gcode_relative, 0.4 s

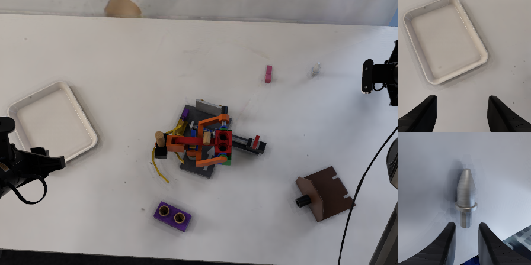R 596 -480 37, 55 -15 -82, 83 4 55, 20. L 227 328 242, 56 10 -82, 17 -99 -1, 47. Camera -1 -14 873, 43 4 -90, 6 -100 -2

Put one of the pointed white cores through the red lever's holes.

T1 G91 G1 X7.3 Y-1.5 Z-10.3 A0.0 B0.0 C0.0 S20.0
T2 G91 G1 X0.0 Y0.5 Z0.0 A0.0 B-0.1 C-0.2 S46.2
